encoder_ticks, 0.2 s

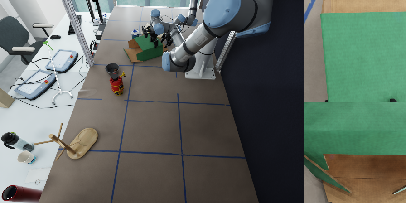R joints 8 -96 107 -36 64 52, 321 -289 31, 53 28 -80, 48 -88 0, 87. L joints -24 -159 -67 -96 -106 -99, 417 -169 118, 4 -13 -99, 39 -91 13, 88. Camera 397 1103 1008, 1 -57 -82, -100 -3 1
2138,952,3271,1634,2773,2644,87,1772,242,1281,959,845,926,88

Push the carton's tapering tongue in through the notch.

2230,974,3369,1339,3088,2633,88,1774,244,1282,965,844,926,88
